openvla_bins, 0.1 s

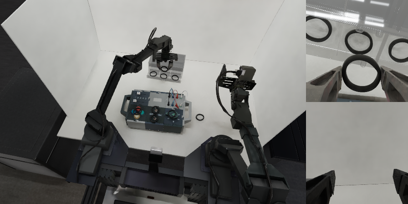R 354 -146 827, 12 -81 58, 99 13 -2, 67. L 71 -212 1168, 0 57 82, 100 1 -1, 43. Camera 976, 0 -56 -83

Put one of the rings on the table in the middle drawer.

128 128 128 128 128 128 255 128 132 136 128 128 128 92
